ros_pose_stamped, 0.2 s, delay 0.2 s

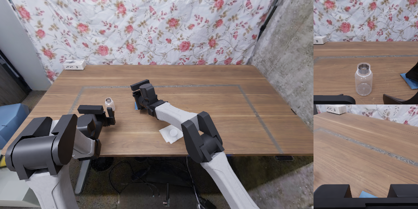R 602 125 16, 77 47 -42, 53 -85 0, 18. L 501 284 51, 100 -5 -7, -5 -100 0, 74. Camera 11 43 627, 69 -3 -73, -3 -100 1
right_pose: {position: {x: 0.6022, y: 0.1254, z: 0.0157}, orientation: {x: -0.810, y: -0.231, z: -0.519, w: 0.145}}
right_gripper: {position: 0.0178}
left_pose: {position: {x: 0.5006, y: 0.2835, z: 0.0514}, orientation: {x: 0.732, y: -0.020, z: 0.681, w: 0.019}}
left_gripper: {position: 0.0740}

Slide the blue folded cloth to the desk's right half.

right_pose: {position: {x: 0.5858, y: 0.0787, z: -0.0117}, orientation: {x: -0.830, y: -0.212, z: -0.501, w: 0.123}}
right_gripper: {position: 0.0183}
left_pose: {position: {x: 0.5006, y: 0.2835, z: 0.0514}, orientation: {x: 0.732, y: -0.020, z: 0.681, w: 0.018}}
left_gripper: {position: 0.0735}
